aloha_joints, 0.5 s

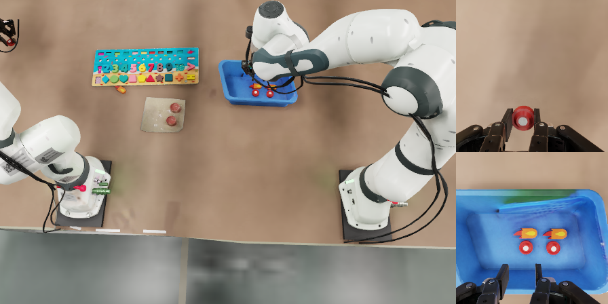R joints 47 13 0 -125 0 139 47, 383 -117 132, 0 0 -100, 0 -100 0, 37. L joints 36 37 -2 -97 2 133 9, 551 915 74, -1 0 -100, 43 -90 0, 29. Camera -255 -27 1190, 30 1 -95, 4 -100 0
[0.634, 0.642, -0.035, -1.687, 0.040, 2.322, 0.148, 0.33, 0.820, 0.223, -0.001, -2.178, -0.007, 2.420, 0.815, 0.42]

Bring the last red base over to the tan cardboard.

[0.634, 0.579, -0.052, -1.768, 0.050, 2.345, 0.191, 0.00, 0.821, 0.230, 0.000, -2.180, -0.006, 2.430, 0.816, 0.43]
